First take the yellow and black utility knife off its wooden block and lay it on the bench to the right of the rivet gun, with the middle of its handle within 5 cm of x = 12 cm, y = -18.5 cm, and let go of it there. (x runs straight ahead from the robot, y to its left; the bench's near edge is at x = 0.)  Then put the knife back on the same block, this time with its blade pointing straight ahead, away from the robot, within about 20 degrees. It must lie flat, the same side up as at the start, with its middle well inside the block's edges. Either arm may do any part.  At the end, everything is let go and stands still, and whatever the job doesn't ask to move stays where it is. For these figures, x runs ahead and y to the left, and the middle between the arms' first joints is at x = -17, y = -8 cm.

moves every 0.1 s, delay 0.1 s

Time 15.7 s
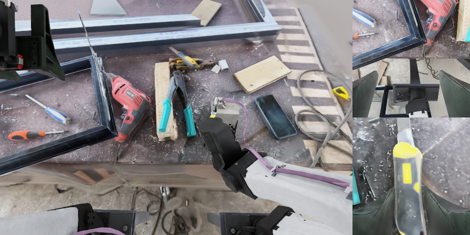C563 R535638310511556582599494490038 L434564316502589546600497500087

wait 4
R499499501500500500532
R499499501500500500532
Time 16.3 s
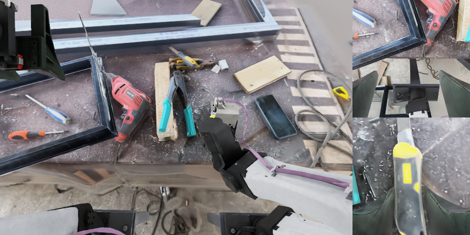C563 R535638310511556582599494490049 L434564316502589546600497500087

R499499501500500500521
hold
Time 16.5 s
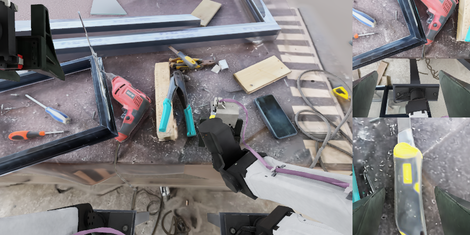C563 R535638310511556582599494491070 L434564316502589546600497500087

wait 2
R498494502502500502500
R497488504504500503500
R496480506506500505500
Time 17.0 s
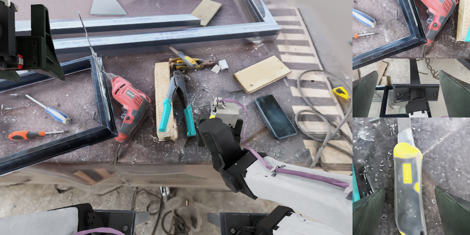C563 R535637310511556582599495490070 L434564316502589546600497500087

R495475507508500506500
R495475507508500506500
